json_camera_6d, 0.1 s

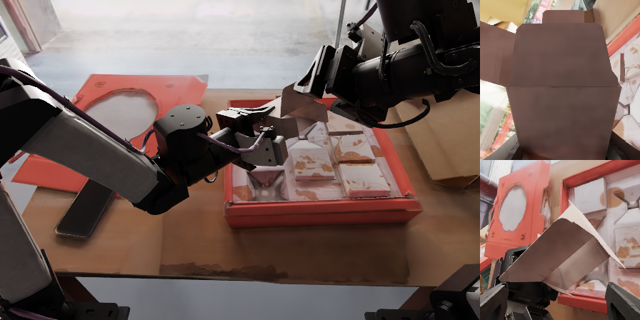R 123 -98 494, -46 0 89, 83 33 44, 71. L 56 -71 590, 78 -46 42, 25 85 46, 42. Camera 579, -3 -69 -73
{"right": {"position": [0.123, -0.098, 0.494], "rotation": [0.298, -0.942, 0.152, 0.835, 0.334, 0.437], "gripper": 0.071}, "left": {"position": [0.056, -0.071, 0.590], "rotation": [0.571, 0.250, -0.782, 0.253, 0.853, 0.457], "gripper": 0.042}}

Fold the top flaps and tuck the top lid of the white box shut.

{"right": {"position": [0.140, -0.077, 0.484], "rotation": [0.670, -0.654, 0.350, 0.559, 0.755, 0.342], "gripper": 0.062}, "left": {"position": [0.057, -0.071, 0.590], "rotation": [0.629, 0.610, -0.481, -0.041, 0.644, 0.764], "gripper": 0.037}}
